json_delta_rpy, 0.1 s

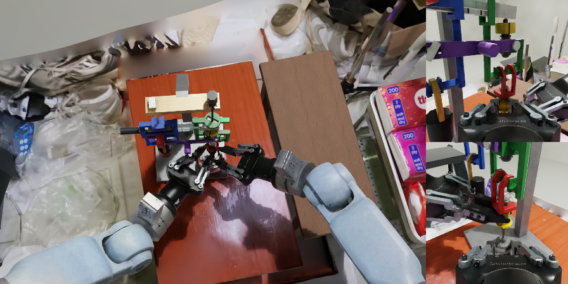R 469 -46 84, 47 72 -51, 83 -55 0, 26. L 472 -40 138, 70 -66 -26, -68 -73 0, 18. Camera 108 6 1352, 30 -4 -95, -13 -99 0

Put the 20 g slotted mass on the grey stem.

{"right": {"grip": 0.39}, "left": {"grip": 0.00}}
